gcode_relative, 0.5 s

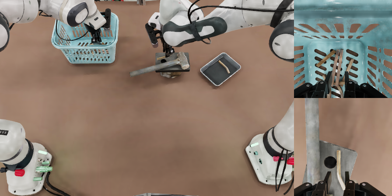R 474 -109 133, 2 -1 -100, 97 25 1, 29. L 582 239 101, 1 -5 -100, -100 3 -1, 28. Camera -245 9 1071, 45 -1 -89, -4 -100 -1

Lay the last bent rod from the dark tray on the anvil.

T1 G91 G1 X-1.8 Y-27.6 Z14.5 A-0.1 B0.2 C-5.4 S28.2
T2 G91 G1 X-0.3 Y-0.1 Z58.9 A-0.1 B0.0 C1.2 S27.8
